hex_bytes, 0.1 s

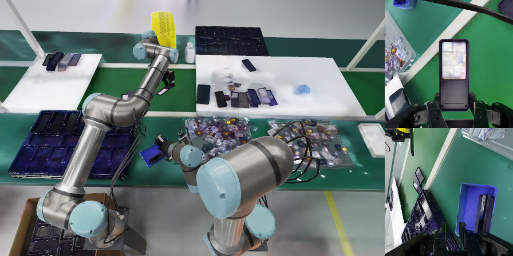R -142 905 517, -52 67 53, 47 74 -48, 26. L -115 940 967, 34 89 -31, -71 46 53, 52. Camera 1039, 2 82 57, 100 -3 0

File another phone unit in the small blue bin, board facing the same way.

800800800800800800B3A8008008008008008009A6
